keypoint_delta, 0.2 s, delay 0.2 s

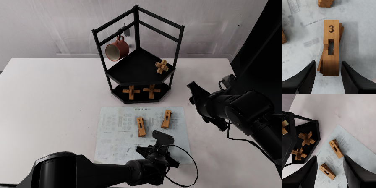R 185 453 269, -3 83 56, 59 47 -66, 41. L 66 681 177, 15 88 46, 93 3 -36, 39. Camera 715, -1 82 57, 100 1 0

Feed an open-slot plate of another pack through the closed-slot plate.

R500500500502502497497498503 L500501500498499501506499498
